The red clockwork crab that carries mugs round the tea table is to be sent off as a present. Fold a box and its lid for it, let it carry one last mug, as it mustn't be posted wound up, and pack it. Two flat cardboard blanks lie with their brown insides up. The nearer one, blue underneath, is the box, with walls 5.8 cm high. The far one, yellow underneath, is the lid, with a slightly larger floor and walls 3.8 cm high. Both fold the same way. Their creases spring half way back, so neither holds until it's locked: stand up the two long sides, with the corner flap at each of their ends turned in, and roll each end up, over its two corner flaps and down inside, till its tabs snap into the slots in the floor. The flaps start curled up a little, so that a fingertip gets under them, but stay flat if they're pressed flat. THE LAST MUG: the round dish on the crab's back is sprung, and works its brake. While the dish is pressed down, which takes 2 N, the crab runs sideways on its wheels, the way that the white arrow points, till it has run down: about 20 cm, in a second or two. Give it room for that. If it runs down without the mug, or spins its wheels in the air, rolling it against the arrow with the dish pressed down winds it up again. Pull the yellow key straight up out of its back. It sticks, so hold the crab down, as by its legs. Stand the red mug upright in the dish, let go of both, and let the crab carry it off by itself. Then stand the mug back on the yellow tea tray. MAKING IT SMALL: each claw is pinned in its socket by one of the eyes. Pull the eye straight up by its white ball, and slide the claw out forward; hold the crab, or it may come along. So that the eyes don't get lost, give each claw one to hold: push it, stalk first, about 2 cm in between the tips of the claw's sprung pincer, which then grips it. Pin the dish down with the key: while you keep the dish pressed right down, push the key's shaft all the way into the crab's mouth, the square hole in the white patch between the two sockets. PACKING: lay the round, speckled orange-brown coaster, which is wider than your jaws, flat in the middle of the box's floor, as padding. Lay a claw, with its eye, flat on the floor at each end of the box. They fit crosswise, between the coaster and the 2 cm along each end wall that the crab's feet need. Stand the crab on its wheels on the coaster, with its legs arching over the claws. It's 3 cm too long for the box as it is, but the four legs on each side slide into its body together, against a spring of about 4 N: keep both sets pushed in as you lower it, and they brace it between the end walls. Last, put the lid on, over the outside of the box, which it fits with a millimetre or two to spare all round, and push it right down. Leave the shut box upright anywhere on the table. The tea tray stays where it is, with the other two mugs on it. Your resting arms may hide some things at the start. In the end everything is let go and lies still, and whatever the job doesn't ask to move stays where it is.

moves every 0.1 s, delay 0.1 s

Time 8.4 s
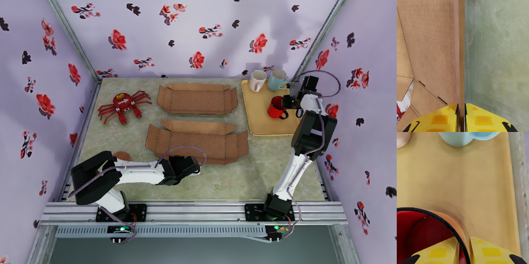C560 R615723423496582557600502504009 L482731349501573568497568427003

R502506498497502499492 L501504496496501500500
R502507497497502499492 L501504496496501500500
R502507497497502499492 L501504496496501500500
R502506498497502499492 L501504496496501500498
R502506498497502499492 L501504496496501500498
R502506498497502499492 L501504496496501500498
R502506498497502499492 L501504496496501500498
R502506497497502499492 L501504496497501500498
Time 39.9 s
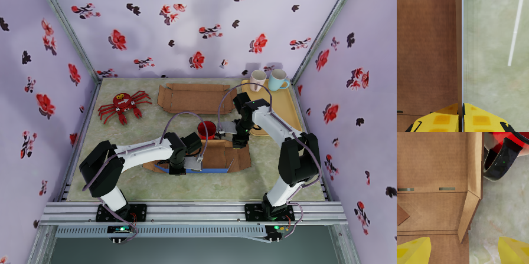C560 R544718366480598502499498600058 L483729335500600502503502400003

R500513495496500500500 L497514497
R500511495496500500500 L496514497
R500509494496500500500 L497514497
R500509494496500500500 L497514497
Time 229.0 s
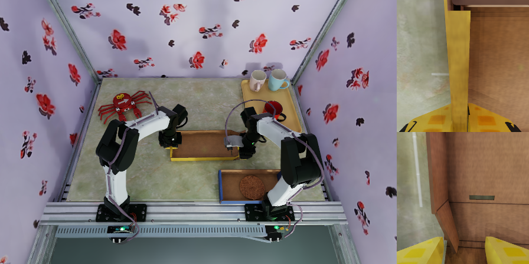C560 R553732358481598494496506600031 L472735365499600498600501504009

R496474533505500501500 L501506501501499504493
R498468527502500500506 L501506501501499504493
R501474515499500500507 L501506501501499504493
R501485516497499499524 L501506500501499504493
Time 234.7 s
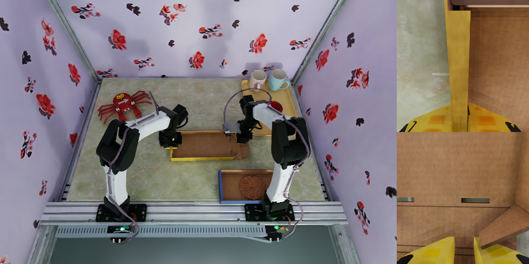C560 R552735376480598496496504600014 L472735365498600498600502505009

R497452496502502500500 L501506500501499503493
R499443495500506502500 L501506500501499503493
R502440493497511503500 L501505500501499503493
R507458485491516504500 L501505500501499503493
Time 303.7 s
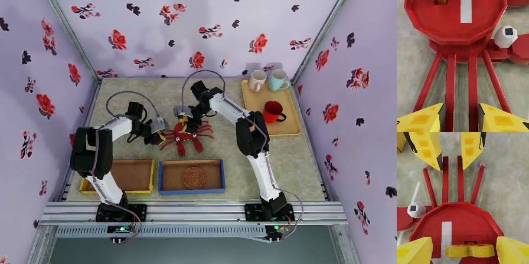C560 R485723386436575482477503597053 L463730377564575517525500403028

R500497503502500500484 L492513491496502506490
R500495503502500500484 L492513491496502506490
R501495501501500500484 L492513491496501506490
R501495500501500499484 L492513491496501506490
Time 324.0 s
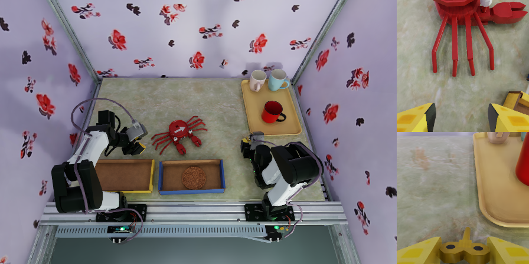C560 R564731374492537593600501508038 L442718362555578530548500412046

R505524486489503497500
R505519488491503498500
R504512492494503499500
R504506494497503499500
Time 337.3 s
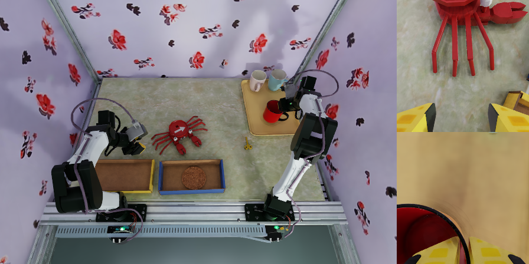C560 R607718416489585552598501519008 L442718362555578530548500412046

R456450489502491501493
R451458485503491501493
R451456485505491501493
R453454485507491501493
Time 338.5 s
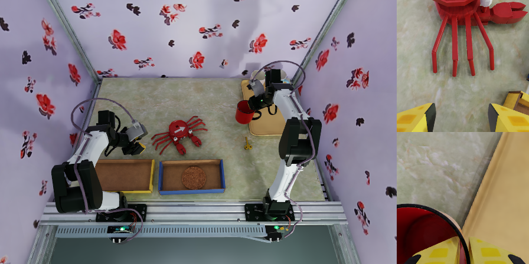C560 R566712411476587542589503545008 L442718362555578530548500412046

R456460488508492502494
R458460488508492503493
R458459488508492503494
R458458489508492503494
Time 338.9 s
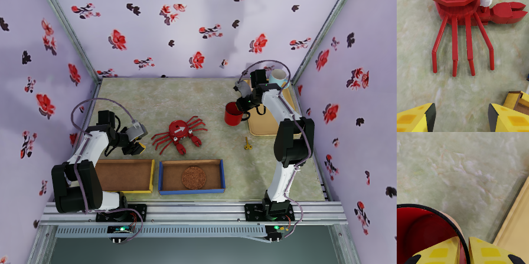C560 R550712408471588538583503555008 L442718362555578530548500412046

R458457490508492503494
R456456491508492504494
R456456493508492504494
R457459494508493504494
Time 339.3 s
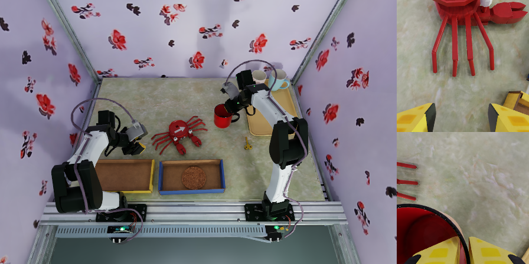C560 R536709405467587537578503563008 L442718362555578530548500412046

R457464493507492504494
R456469493505492504493
R457473494504492503493
R457475494503492503494
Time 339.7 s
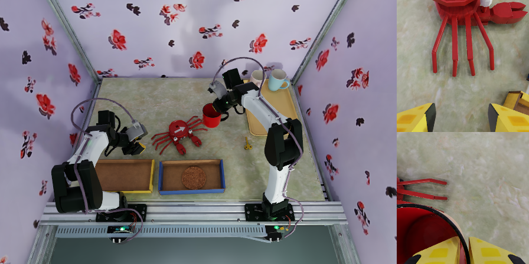C560 R523706403463586536572501569008 L442718362555578530548500412046

R457475493503492503494
R458474492503493503494
R457473492503492503494
R456473492503492504494
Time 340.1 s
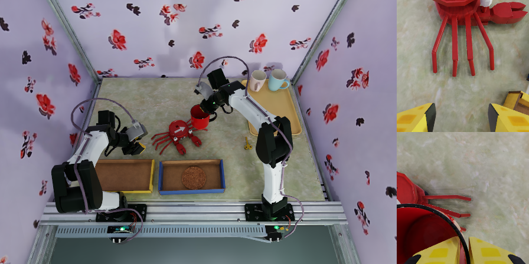C560 R509705401460586533565501576008 L442718362555578530548500412046

R457474492503492504494
R459475492502492504493
R463475492502493503494
R468475492502494503494
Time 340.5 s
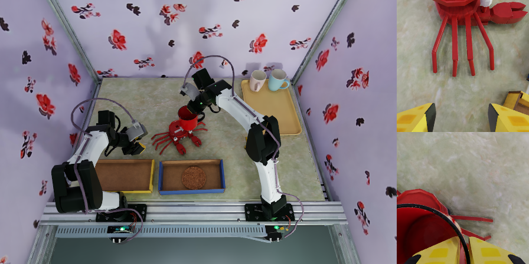C560 R494705400457585529558501582008 L442718362555578530548500412046

R475475492502495503493
R484475493502496503494
R490480495502498503494
R494484497502498503493
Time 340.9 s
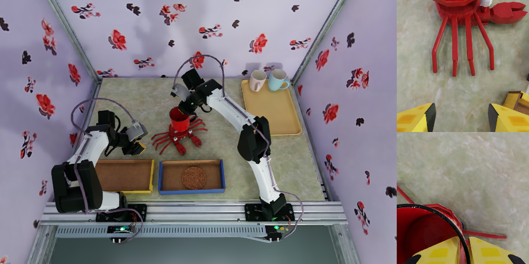C560 R486705398456586527553501585008 L442718362555578530548500412046

R495487497502499504494
R494488497502498504494
R493489497503498504493
R491488499503498505494
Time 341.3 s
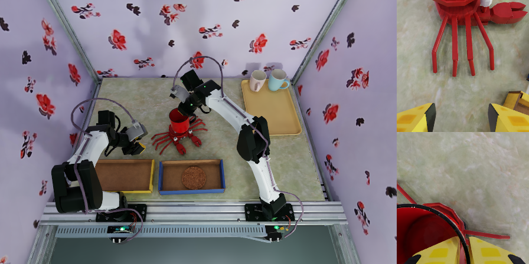C560 R485707397456586525553502585008 L442718362555578530548500412046

R490489499504498505494
R490487501504498505494
R491485501504498505494
R492482502504499505494
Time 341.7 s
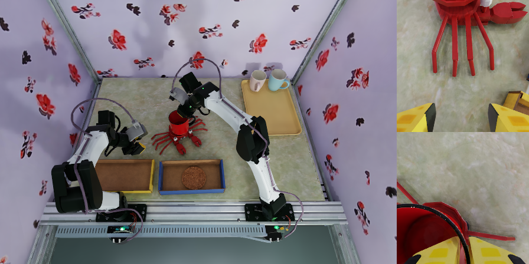C560 R485709396457587524552502585008 L442718362555578530548500412046

R493479503505499506494
R494479503505499506494
R494480502505499506494
R494480502504499505494
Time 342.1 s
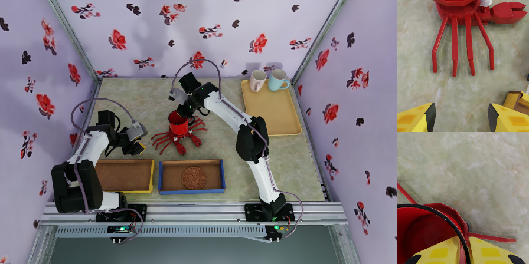C560 R484710397457587524552502585008 L442718362555578530548500412046

R495479501504499505494
R495478501504499505494
R495478501504499505494
R495478501504499505494
R495478501504499505494
R495478501504499505494
R495478501504499505494
R500500500500500500494
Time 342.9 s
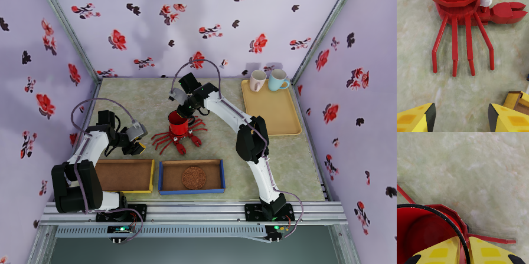C560 R484710397456586525552502585008 L442718362555578530548500412046

R500500500
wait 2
R504476500502500502494
R508452500504501505494
R506459499504500504494
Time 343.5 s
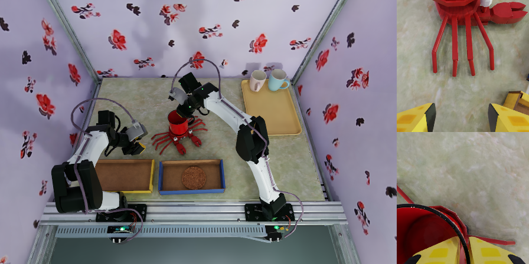C560 R484709397456586525552502585007 L442718362555578530548500412046

R505470498503500503494
R503483494
R503488495
R503491495501499502494
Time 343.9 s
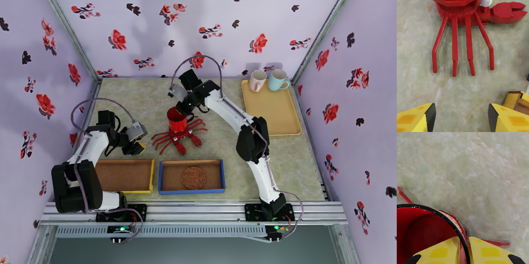C560 R483705398454584527552501585007 L442718362555578530548500412046

R501493495
R500494495
R498488497502499503494
R497485498503499504494
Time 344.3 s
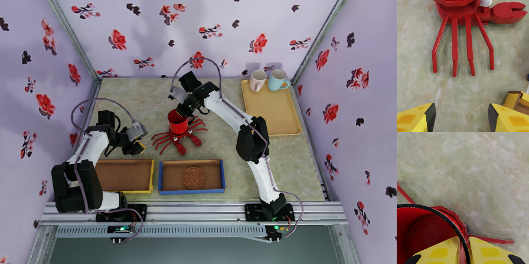C560 R484708397455586526552502585007 L442718362555578530548500412046

R498483499503499504494
R498483499503499504494
R499484498503499503494
R499484498502499503494
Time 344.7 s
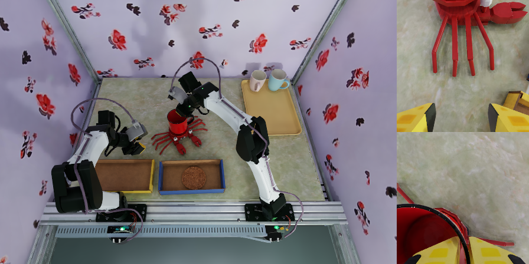C560 R483708397455585526552501586007 L442718362555578530548500412046

R500484498502499503494
R500484498502499503494
R500484498502499503494
R500484498502499503494
R500484498502499503494
R500485498502499503494
R500485498502499503494
R499488498502499502494
R499494498
R499497499
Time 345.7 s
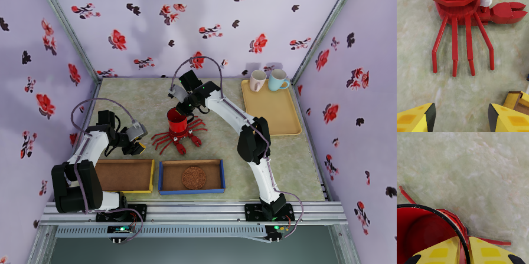C560 R483705397454584528552501586007 L442718362555578530548500412046

R499498499
R499498499
R499498499
R499498499
R499498499
R499498499
R499498499
R499498499
R500498499
R500498499
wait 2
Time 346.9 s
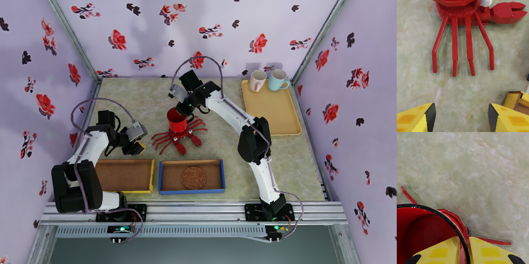C560 R483704397453584528552501586007 L442718362555578530548500412046

hold
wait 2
R500504498
R500507497
R500508496
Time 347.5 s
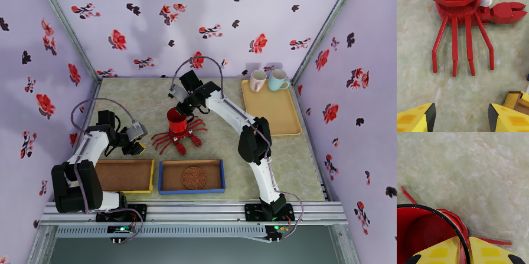C560 R483705396453584527551501586007 L442718362555578530548500412046

R499507498
R499506501
R499506502
R499505503
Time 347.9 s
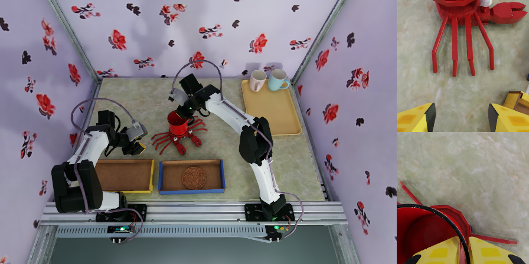C560 R483708395453584527551501586007 L442718362555578530548500412046

R499503503
R499500502
R500499502
hold
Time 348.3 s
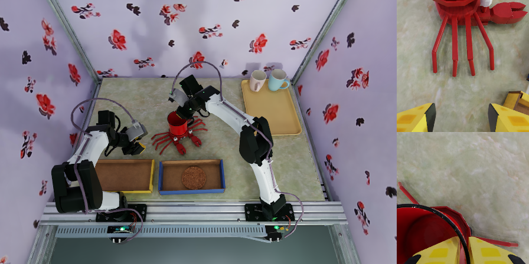C560 R483709395453584527551501586007 L442718362555578530548500412046

hold
R501504501
R501508501
R501507501500500500528
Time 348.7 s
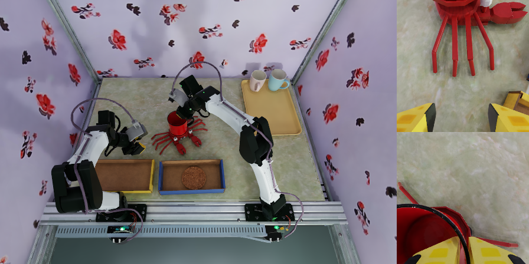C560 R483709395453584527551501586007 L442718362555578530548500412046

R500505501500500500528
R501504501500501500520
R503510500498501498500
R505518499496501496500
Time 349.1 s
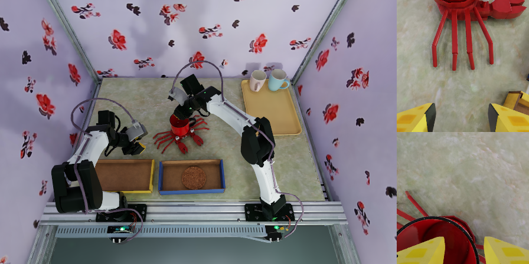C560 R482706396449580530550500586034 L442718362555578530548500412046

R506522498495501495500
R506521498495501494500
R506520499495501494500
R509501497495502494500
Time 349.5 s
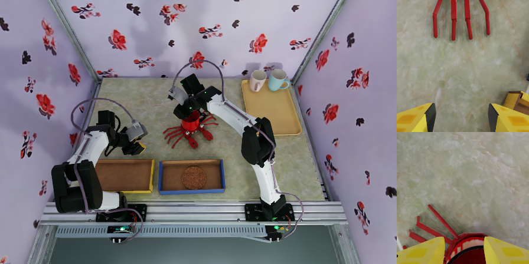C560 R481705396448580530550500587034 L442718362555578530548500412046

R512481496495502494500
R514465495495502494500
R517463492494502493500
R519491490491502491500
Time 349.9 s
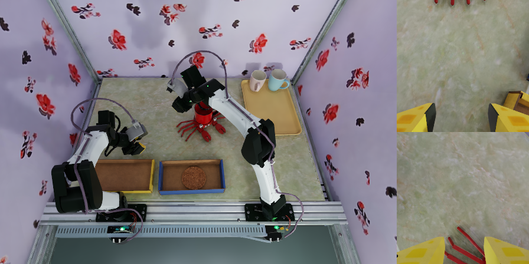C560 R481685397443574536550497586034 L442718362555578530548500412046

R518522490488502488500
R516548492485502485500
R514548494486502486500
R512543498488502488500
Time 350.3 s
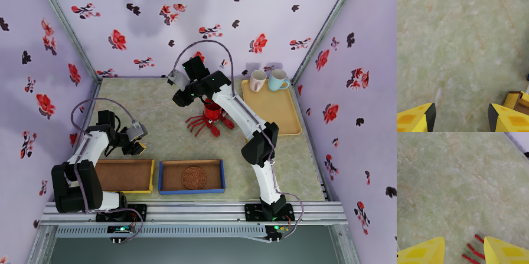C560 R482680395444575534550498587034 L442718362555578530548500412046

R510541501490502489500
R508540502491502490500
R508540502491502490500
R508541503491502490500
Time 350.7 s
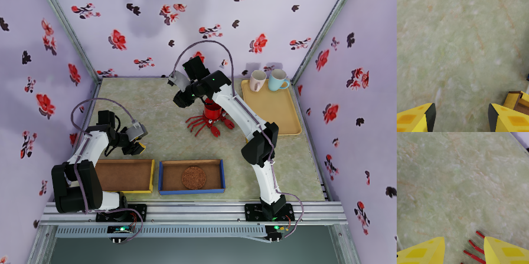C560 R483680394445576533550498587034 L442718362555578530548500412046

R508540503491502490500
R508540503491502490500
R508540502491502490500
R508540502491502490500
R508540502491502490500
R508540503491502490500
R500500500500500500500
R500500500
hold
R502502501
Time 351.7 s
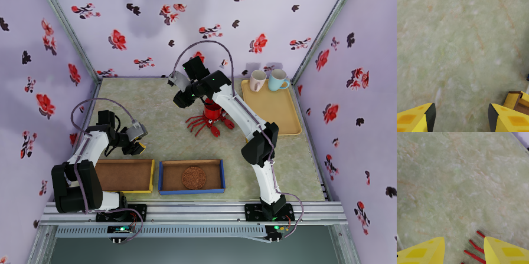C560 R483680394444576533550499587034 L442718362555578530548500412046

R502505502
R502508502
R502509502498501497500
R502509502498501497500
